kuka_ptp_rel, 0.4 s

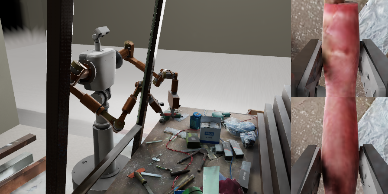R joints 146 -90 -123 -100 24 100 35, 467 -31 123, 54 28 -79, 47 -88 0, 19. L joints 11 105 -40 -49 -60 101 -94, 527 -1 122, -5 -2 -100, 45 -89 0, 18. Camera 934 -1678 875, -32 88 -34, 94 34 0

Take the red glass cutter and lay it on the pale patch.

R: PTP_REL {A1 -0.17, A2 -0.11, A3 -0.25, A4 -0.08, A5 -0.54, A6 -0.07, A7 0.40}
R: GRIP(11.0)
L: PTP_REL {A1 -0.02, A2 0.03, A3 0.01, A4 0.10, A5 0.10, A6 -0.06, A7 -0.45}
L: GRIP(4.6)
